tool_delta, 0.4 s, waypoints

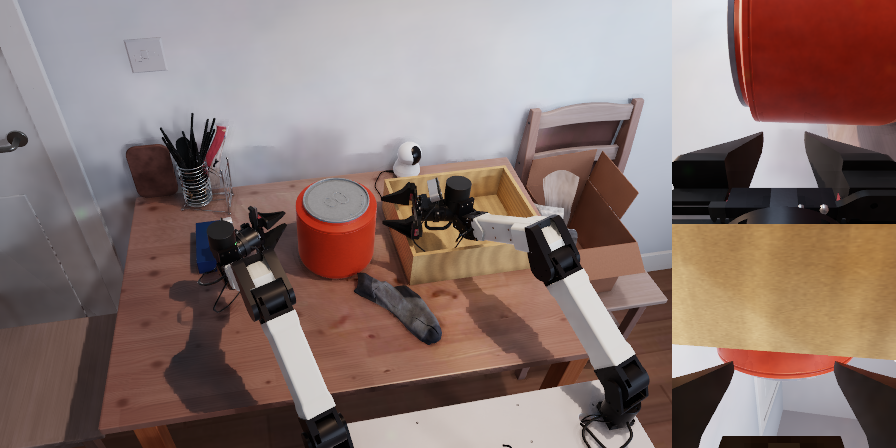R 126 967 1049, -100 1 1, -1 -2 -100, 88. L -137 977 1024, 73 0 68, 2 100 -3, 39. Camera 1113, 0 69 72, 100 0 0

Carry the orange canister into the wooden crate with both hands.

R501502520499500501500 L512499516500499502499
